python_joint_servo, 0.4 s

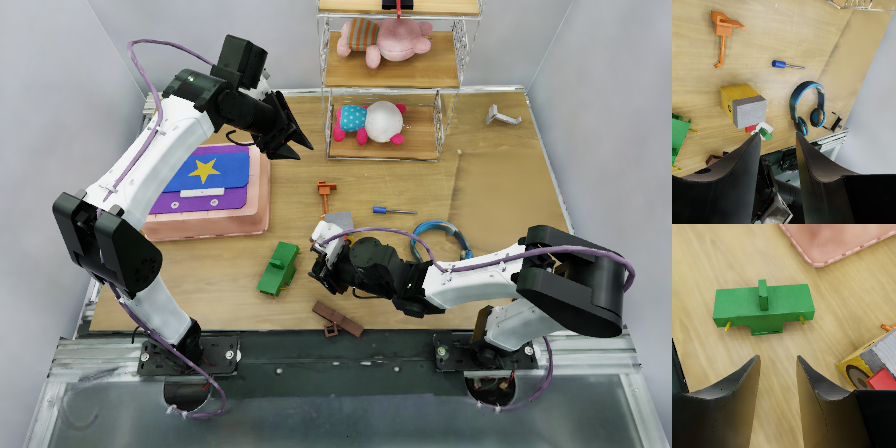R joints 67 82 24 35 5 -1, 162 37 93, 44 82 -37, 89 -46 4, 30. L joints -27 99 102 -58 14 -51, 345 60 257, 39 -47 -79, 23 -79 57, 29. Camera -167 -19 861, 49 2 -87, -1 -100 -2
right.servo_j([1.172, 1.424, 0.422, 0.619, 0.087, -0.017])
right.gripper.move(0.030)
left.servo_j([-0.473, 1.721, 1.779, -1.013, 0.244, -0.892])
left.gripper.move(0.029)

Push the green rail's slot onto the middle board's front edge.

right.servo_j([1.135, 1.560, 0.499, 0.743, -0.050, -0.027])
right.gripper.move(0.029)
